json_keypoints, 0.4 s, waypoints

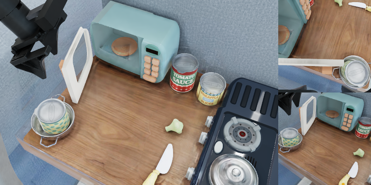R 322 188 113, 17 -49 -85, -95 -33 0, 74. Camera 18 -218 623, 52 28 -81, 47 -88 0
{"arm": {"points": [301.5, 247.8, 215.5, 366.2, 203.7, 113.2, 277.5, 173.1, 113.3]}}

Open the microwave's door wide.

{"arm": {"points": [295.4, 246.9, 235.5, 362.4, 205.7, 133.4, 273.8, 174.3, 131.2]}}
